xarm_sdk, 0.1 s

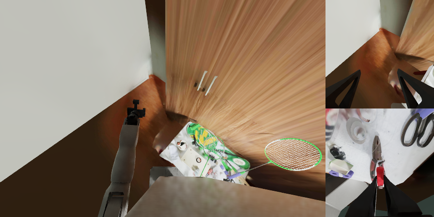R -13 -415 70, -5 -1 -100, -26 -96 2, 17. L 585 291 470, 76 9 -64, -1 -99 -15, 89. Base. Camera 163 62 1208, 50 3 -86, 1 -100 -3
right.set_servo_cartesian([-12.8, -415.0, 69.5, 178.6, 2.9, -15.3])
right.set_gripper_position(157)
left.set_servo_cartesian([584.7, 291.1, 469.8, -167.1, -48.7, -10.4])
left.set_gripper_position(841)
base.move(0.0, 0.0, 0.0)

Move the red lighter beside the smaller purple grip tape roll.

right.set_servo_cartesian([-13.8, -392.6, 69.2, 179.0, 3.3, -23.4])
right.set_gripper_position(89)
